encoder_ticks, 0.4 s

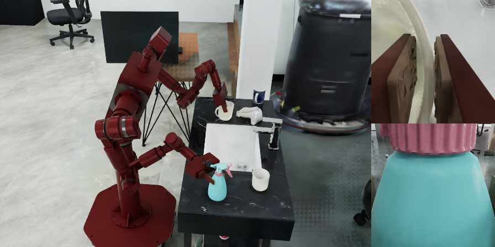R joints 125 -99 -106 -107 -81 66 56, 540 -411 128, 68 -73 0, -73 -68 0, 57. L joints 8 111 -55 -90 -14 131 -39, 569 167 121, 33 -5 -94, -17 -99 0, 8. Base. Camera 516 -1556 1193, -8 82 -56, 99 10 0
3465,927,839,832,1129,2800,2689,57,2136,3309,1418,1026,1893,3533,1602,8,0,0,2048

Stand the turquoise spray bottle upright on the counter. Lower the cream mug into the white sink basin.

3412,938,777,802,1069,2894,2734,16,2068,3359,1598,1181,1734,3399,1413,0,0,0,2048
